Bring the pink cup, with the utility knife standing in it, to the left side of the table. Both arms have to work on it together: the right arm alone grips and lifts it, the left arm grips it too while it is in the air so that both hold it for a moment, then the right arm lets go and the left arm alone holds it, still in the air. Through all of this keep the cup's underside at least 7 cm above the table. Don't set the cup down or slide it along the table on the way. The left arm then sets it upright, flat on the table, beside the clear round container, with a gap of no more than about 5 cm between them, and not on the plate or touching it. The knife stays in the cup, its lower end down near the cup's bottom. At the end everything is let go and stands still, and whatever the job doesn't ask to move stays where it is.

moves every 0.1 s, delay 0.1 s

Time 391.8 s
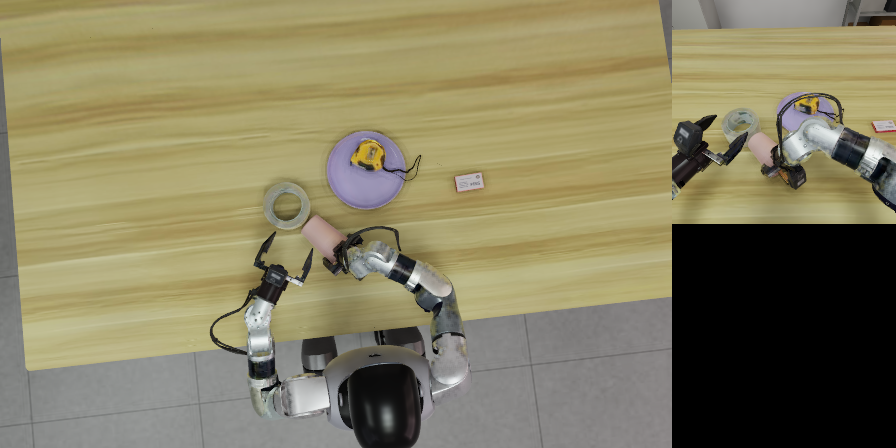C586 R498848260471594520572507569074e549795237 L476809264542512590409497542085e461810178

R502502500
R502502500
R501502499
R501502499
R502502500
R504488498
R506474497499501500490
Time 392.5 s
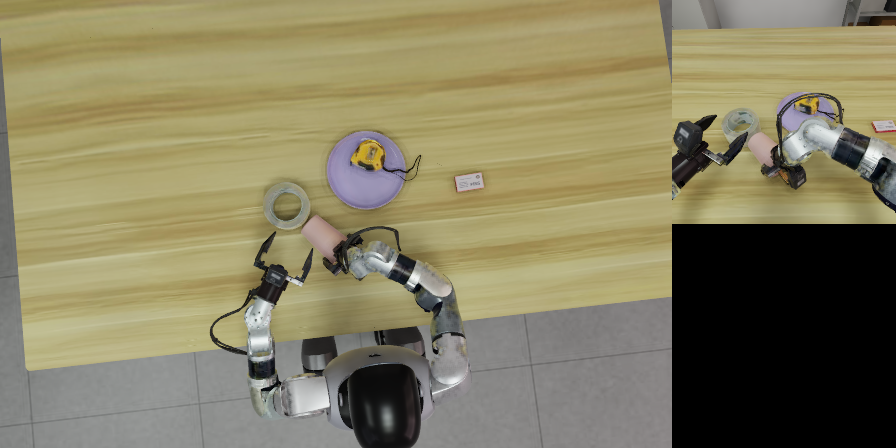C586 R499848260473594521572505569074e550795237 L476809264542512590409497542085e461810178

R503466493493506504490
R503466495489512508490
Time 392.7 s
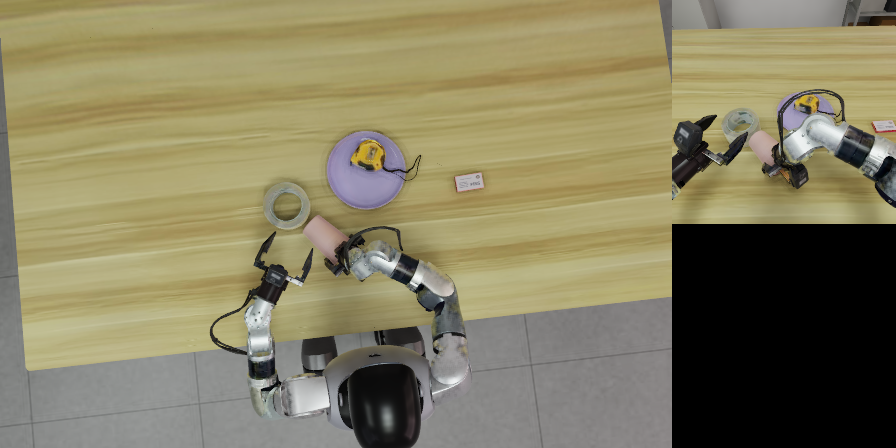C586 R500842259473594520574507567074e551794238 L476809264542512590409497542085e461810178

R501471497486516510490
R501477498485517510490
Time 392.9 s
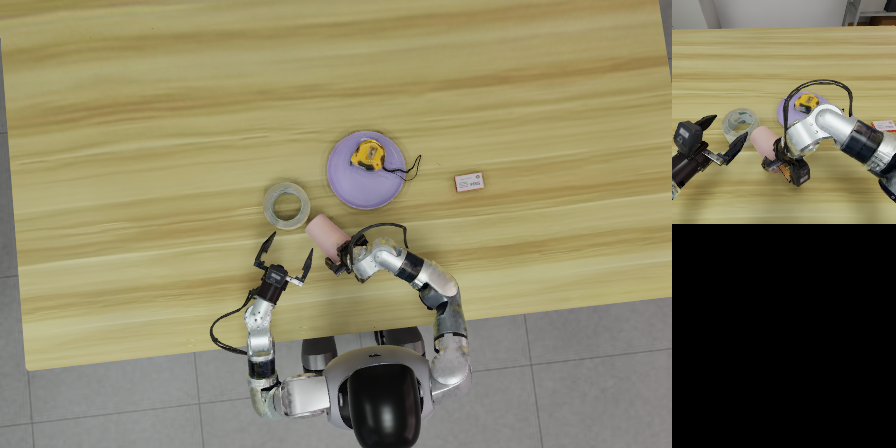C586 R501837259470594516579515559074e553794238 L476809264542512590409497542085e461810178

R500481498485517510490
R502482499485517510490
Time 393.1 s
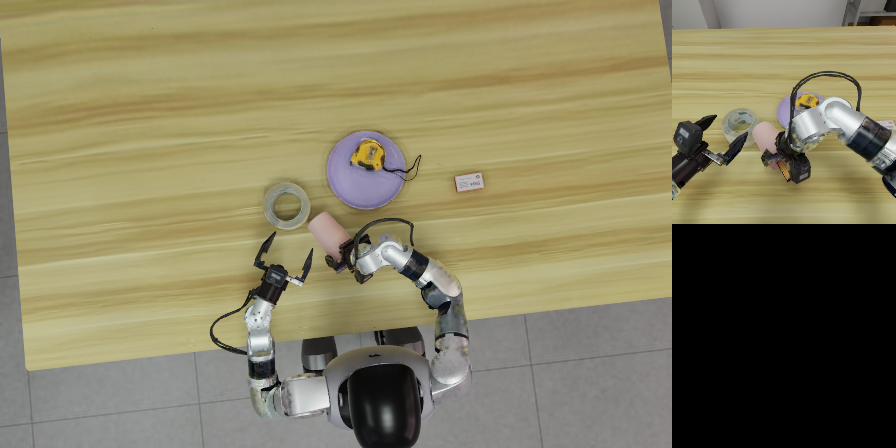C586 R501834259467594511584524549074e554793238 L476809264542512590409497542085e461810178

R501482500485517510490
R500481500486517510490
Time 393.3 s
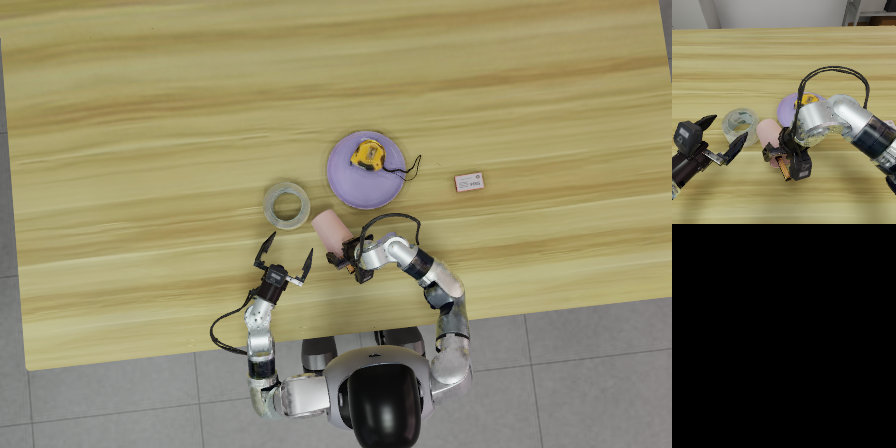C586 R502831259463593507587532538074e556794238 L476809264542512590409497542085e461810178

R500482500486518510490
R501482501486518510490
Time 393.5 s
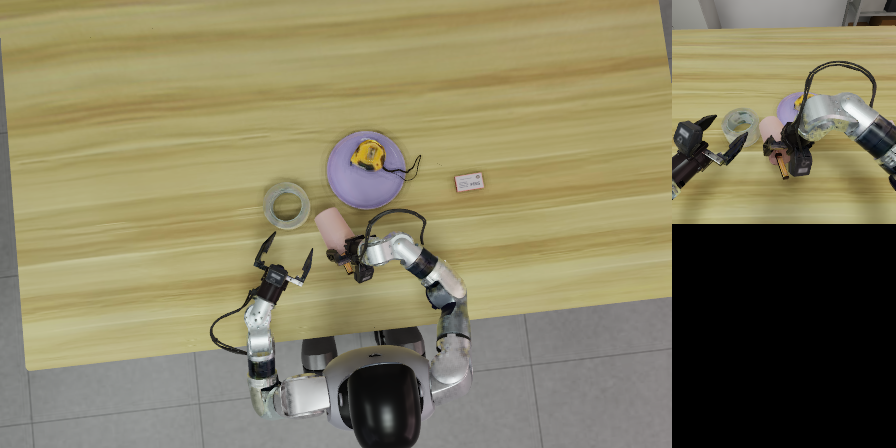C586 R502829259459591504589539526074e557794237 L476809264542512590409497542085e461810178

R501482502486517510490e514495501
R501482502486517510490e515494501
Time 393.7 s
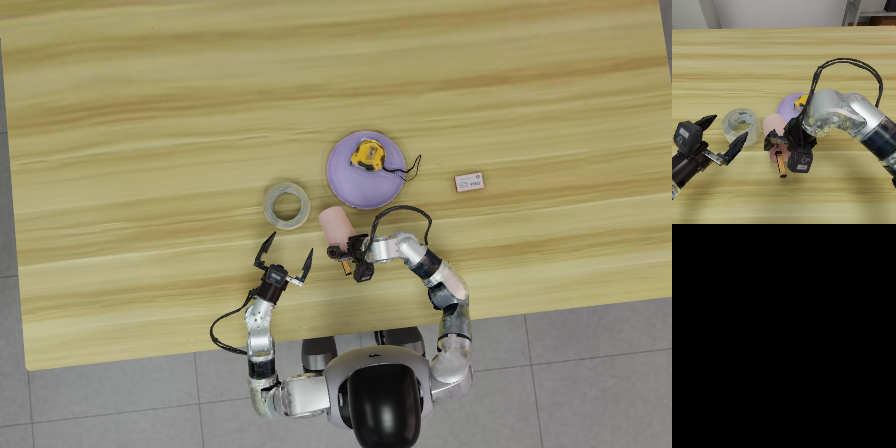C586 R503826260454589501588546509074e560793237 L476809264542512590409497542085e461810178

R500484501486517510490
R497484500485516511490
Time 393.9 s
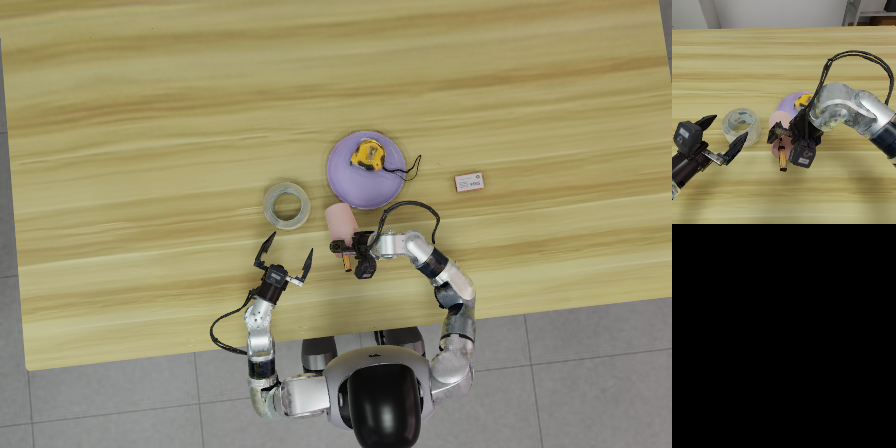C586 R503824260449586498586551496074e562794237 L476809264542512590409497542085e461810178

R500484503486517511490
R501484505486518510490
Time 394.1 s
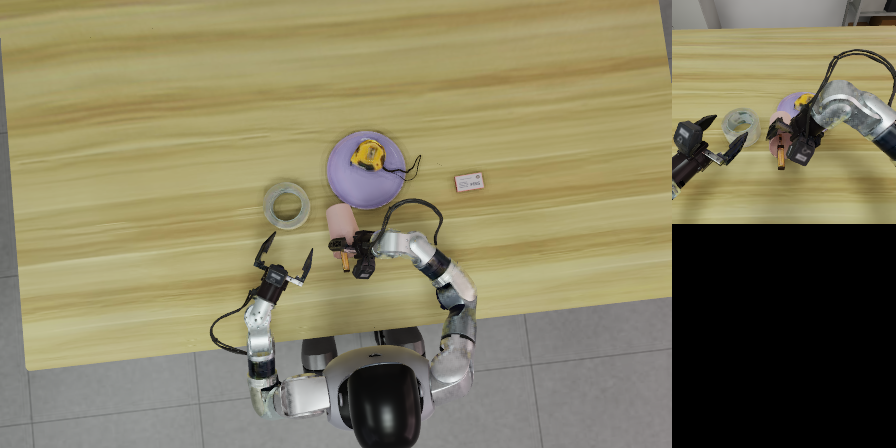C586 R503822261446584497583553486074e562794236 L476809264542512590409497542085e461810178

R501484504486518510490e513496498
R501484505486517510490e514494499
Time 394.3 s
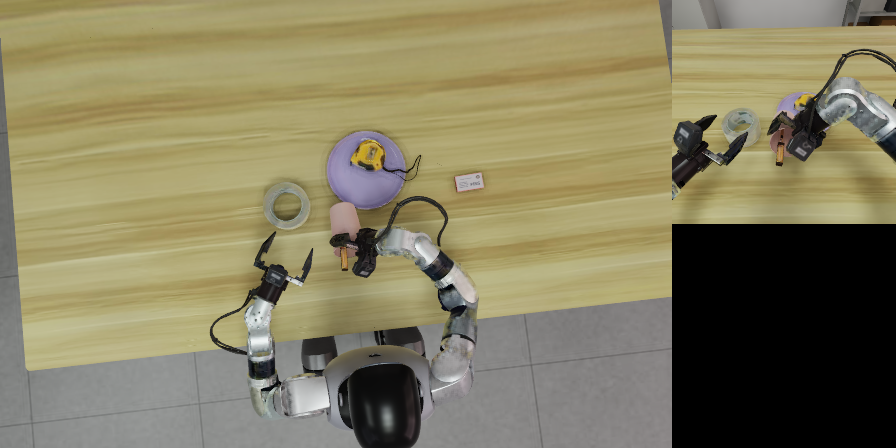C586 R503820262441581496578556472074e564794236 L476809264542512590409497542085e461810178

R501487504486517510490
R497486502486516511490
